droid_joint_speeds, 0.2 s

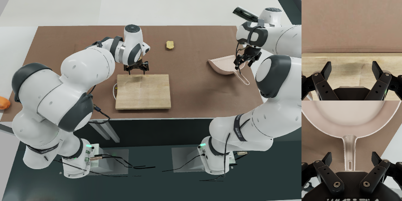R joints -17 -2 -4 -127 -8 115 -31, 437 -598 114, -20 -5 -98, 25 -97 0, 88. L joints 69 -20 -109 -122 -24 127 -22, 432 55 64, -1 -1 -100, 0 -100 1, 87. Camera -168 -1 920, 43 -3 -90, -2 -100 2

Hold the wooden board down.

[0.00, -0.02, 0.00, -0.05, 0.00, 0.03, 0.01, 0.02, 0.00, 0.00, 0.00, -0.02, -0.01, 0.02, 0.01, 0.00]
